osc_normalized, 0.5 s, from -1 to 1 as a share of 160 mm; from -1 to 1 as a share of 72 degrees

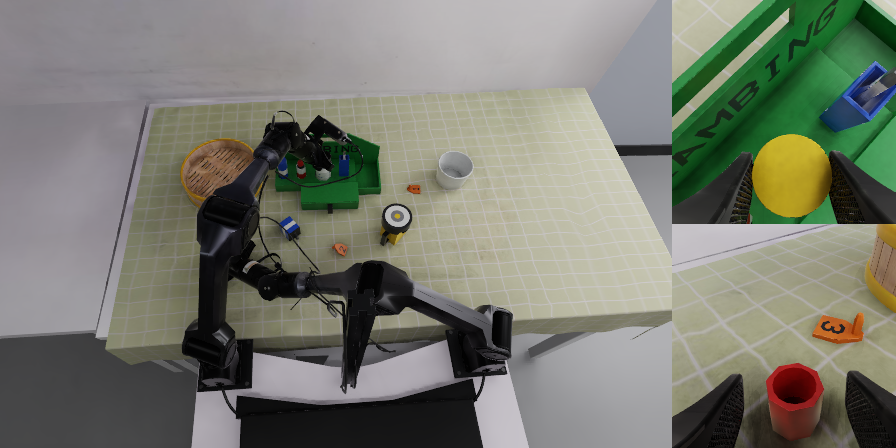R 262 338 24, 55 76 -35, 81 -59 -1, 55. L 497 53 105, 35 -37 -86, -73 -68 0, 40. Camera -196 48 991, 48 -2 -88, -5 -100 0

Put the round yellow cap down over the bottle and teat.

[0.000, 0.000, 0.000, 0.000, 0.000, 0.000, 0.69, 0.001, 0.000, 0.002, 0.004, 0.000, -0.001, -0.07]
